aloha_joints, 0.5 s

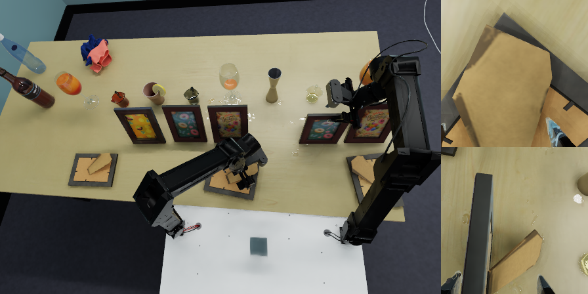R joints -5 116 114 -94 -38 -96, 372 -228 176, -5 63 -77, 100 0 -6, 51. L joints -47 98 66 -55 1 15, 209 72 32, 2 -5 -100, -88 -47 0, 78. Camera -14 11 943, 33 14 -93, 5 -99 -13
[-0.819, 1.708, 1.158, -0.952, 0.015, 0.255, 0.89, -0.081, 2.019, 1.983, -1.635, -0.671, -1.680, 0.58]

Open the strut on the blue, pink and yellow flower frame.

[-0.817, 1.719, 1.134, -0.911, 0.018, 0.247, 0.89, -0.086, 2.002, 2.104, -1.639, -0.720, -1.691, 0.59]
